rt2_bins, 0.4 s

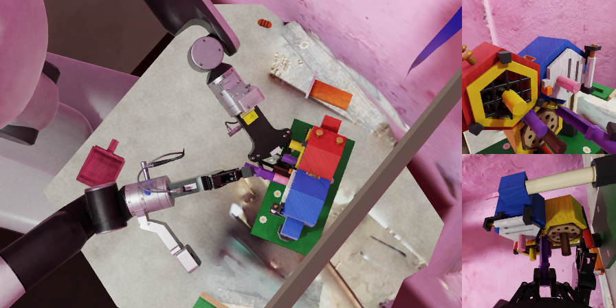R 429 -17 123, 86 50 12, -1 24 -97, 13. L 498 21 56, 78 -57 -25, -59 -81 -2, 0. Camera 459 -202 1343, -5 17 -98, 96 29 0

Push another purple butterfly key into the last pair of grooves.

0 128 128 129 128 128 128 255 128 128 128 128 128 128 255
